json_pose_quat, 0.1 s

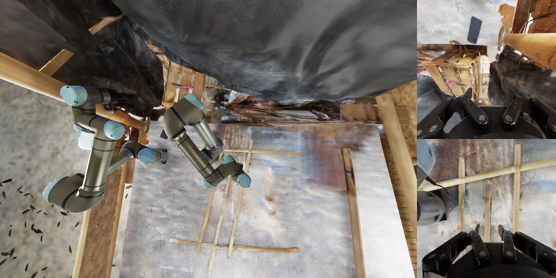R -94 -469 142, 0 0 -100, -19 -98 0, 50. L 374 271 420, 48 0 -88, -1 100 0, 88. Camera 21 -292 1103, 15 4 -99, 6 -100 -3
{"right": {"position": [-0.094, -0.469, 0.142], "rotation": [0.002, 0.996, -0.093, -0.001], "gripper": 0.050}, "left": {"position": [0.374, 0.271, 0.420], "rotation": [0.249, -0.007, 0.968, 0.000], "gripper": 0.088}}

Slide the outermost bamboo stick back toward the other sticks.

{"right": {"position": [-0.101, -0.466, 0.100], "rotation": [0.001, 0.996, -0.093, 0.000]}}
